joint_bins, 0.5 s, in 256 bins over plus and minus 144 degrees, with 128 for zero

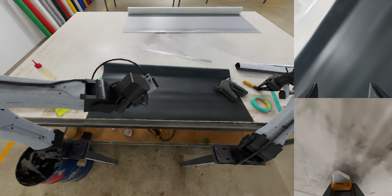R joints -45 144 126 -71 -20 93, 387 -702 18, 25 24 -94, -67 74 1, 17. L joints -71 92 65 -20 -42 8, 239 47 180, 80 -27 -54, -58 -57 -58, 50. Camera -75 4 557, 56 3 -83, 3 -100 -1

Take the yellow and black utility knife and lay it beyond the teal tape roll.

128 128 128 128 128 128 0 128 128 128 128 128 128 129
